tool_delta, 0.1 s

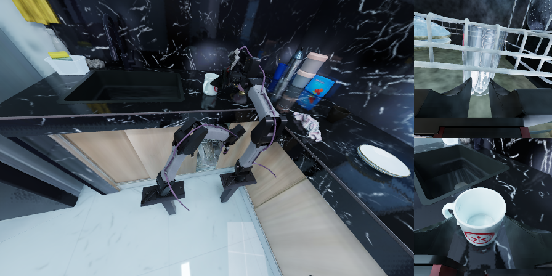R 77 253 707, -91 5 42, 42 0 91, 86. L 132 517 624, -29 37 88, -92 15 -36, 29. Camera 335, 8 72 69, 99 -11 0

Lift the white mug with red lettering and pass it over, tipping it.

R522495488501509511460 L500499484500500496501
